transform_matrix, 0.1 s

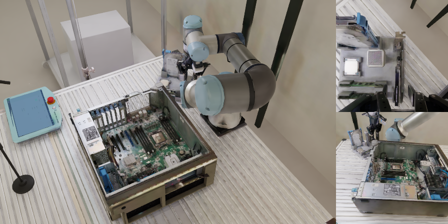R 45 -216 117, -5 -2 -100, -72 70 2, 44. Camera 739 745 1147, -35 -59 -73, -86 51 0
matrix: -0.695 -0.718 -0.048 0.045 -0.718 0.696 -0.023 -0.216 0.049 0.018 -0.999 0.117; gripper: 0.044

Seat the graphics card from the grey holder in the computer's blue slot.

matrix: -0.694 -0.718 -0.055 0.039 -0.718 0.696 -0.017 -0.218 0.050 0.027 -0.998 0.102
